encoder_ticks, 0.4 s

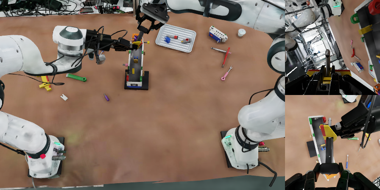R joints -13 20 63 -91 2 115 -117, 455 -20 424, -10 40 -91, 30 88 36, 48. L joints -23 -8 -15 -135 -101 126 -123, 372 28 392, -4 -96 -27, 37 23 -90, 20. Camera -271 20 1221, 43 -2 -90, -4 -100 0
1902,2278,2765,1018,2070,3355,718,48,1786,1961,1873,510,901,3479,653,20

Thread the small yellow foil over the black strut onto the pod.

1902,2278,2765,1018,2070,3355,718,9,1787,1970,1873,521,905,3479,654,0
